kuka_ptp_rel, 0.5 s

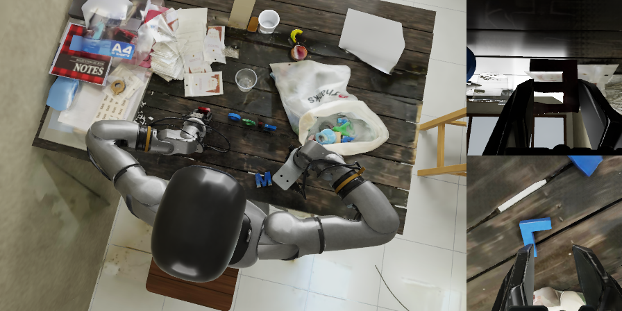R joints -62 -83 74 -26 -9 -16 67, 194 -172 51, -2 2 -100, 48 88 1, 32. L joints -61 69 -92 -38 78 11 -68, 282 128 46, 72 2 -70, -4 100 -1, 33. Camera 60 -26 800, 15 4 -99, 26 -97 0

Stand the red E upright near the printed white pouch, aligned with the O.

R: PTP_REL {A1 1.29, A2 -0.85, A3 0.91, A4 -0.63, A5 -3.80, A6 -2.62, A7 -1.87}
R: GRIP(32.9)
L: PTP_REL {A1 1.93, A2 -2.03, A3 -1.23, A4 2.80, A5 4.05, A6 1.05, A7 0.64}
L: GRIP(0.0)
